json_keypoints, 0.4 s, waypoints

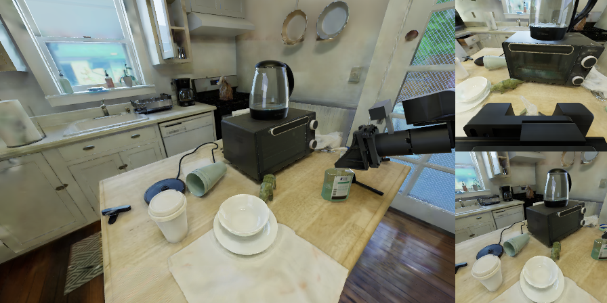R 424 -27 127, 91 6 -42, 6 -100 0, 24. Camera 308 472 398, 71 -54 -46, -63 -77 -7
{"arm": {"points": [315.2, -34.2, 177.9, 422.5, -5.4, 127.4, 425.2, -49.4, 127.3]}}

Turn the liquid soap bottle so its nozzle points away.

{"arm": {"points": [317.0, 0.3, 185.0, 424.3, -29.7, 139.3, 417.2, -48.4, 139.3]}}
